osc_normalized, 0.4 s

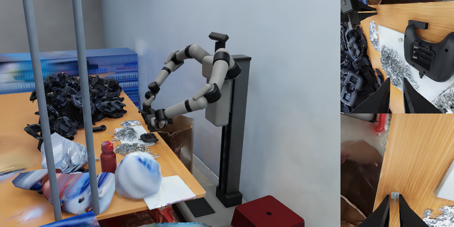R 357 -293 12, 0 0 -100, 97 25 0, 11. L 425 2 110, 1 -83 -56, 1 56 -83, 15. Camera 933 1689 832, -33 -88 -34, -94 35 0

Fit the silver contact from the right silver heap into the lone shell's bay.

[0.009, -0.005, 0.067, 0.001, 0.008, 0.002, 0.96, 0.003, -0.045, 0.012, -0.001, -0.003, 0.002, 0.63]
